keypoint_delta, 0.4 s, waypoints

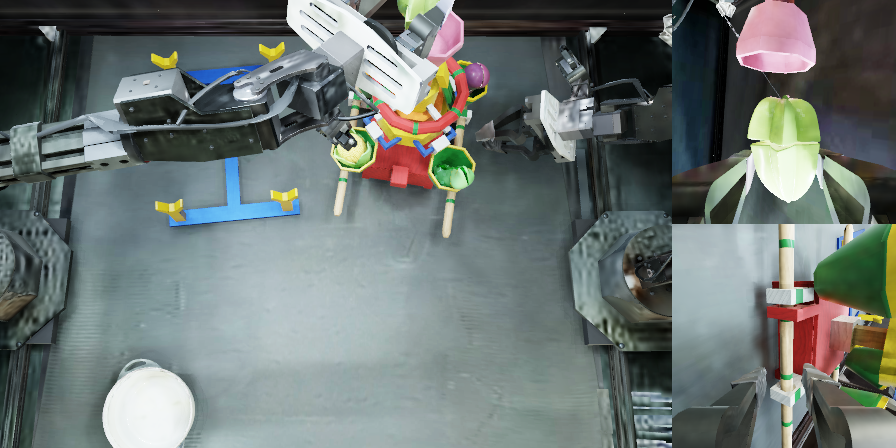R 228 846 356, -80 58 14, -57 -81 11, 27. L 86 502 362, 65 29 71, -75 7 66, 41. Camera 908, 0 97 26, 100 0 0

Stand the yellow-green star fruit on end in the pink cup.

R500509495504504494499498499 L514508506532493473471500526
